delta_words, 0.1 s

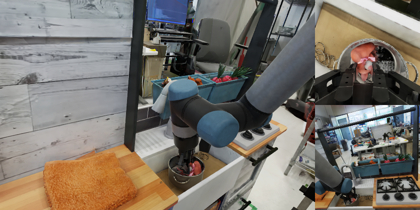R 163 445 499, 26 96 12, -40 22 -89, 24. Camera 509, 6 43 90, 99 -14 0

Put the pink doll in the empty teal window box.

R left 16 up 66 near 5 tipaway 0 close 24
